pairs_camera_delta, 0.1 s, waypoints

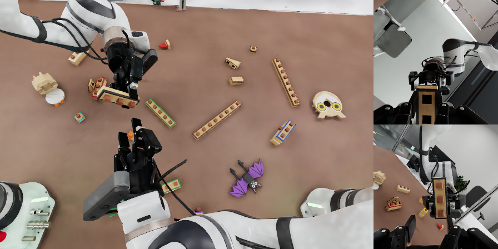R -132 13 471, -33 -79 52, 67 -58 -46, 53. L -144 -64 511, 29 85 -44, 68 -51 -53, 32. Camera 790, 3 -37 -93

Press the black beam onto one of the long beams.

R: position x=-2 y=-13 z=-19 rotation rx=+5.0 ry=-2.0 rz=+1.4 grip=+1 | L: position x=+3 y=+7 z=-5 rotation rx=-0.3 ry=-4.2 rz=-0.8 grip=-31
